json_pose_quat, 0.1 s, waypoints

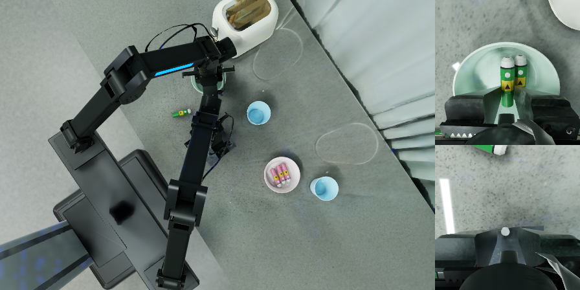R 340 61 21, 0 1 -100, 100 0 0, 26. L 453 206 31, -4 -7 -100, 86 -50 0, 18. Camera 304 -56 1131, 4 5 -100, 82 -58 0
{"right": {"position": [0.340, 0.061, 0.021], "rotation": [0.006, -0.707, -0.708, -0.002], "gripper": 0.026}, "left": {"position": [0.453, 0.206, 0.031], "rotation": [0.023, 0.866, 0.498, -0.036], "gripper": 0.018}}

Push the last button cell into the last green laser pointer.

{"right": {"position": [0.340, 0.059, 0.018], "rotation": [0.002, -0.709, -0.705, 0.001], "gripper": 0.027}, "left": {"position": [0.450, 0.204, 0.030], "rotation": [0.018, 0.865, 0.500, -0.044], "gripper": 0.000}}
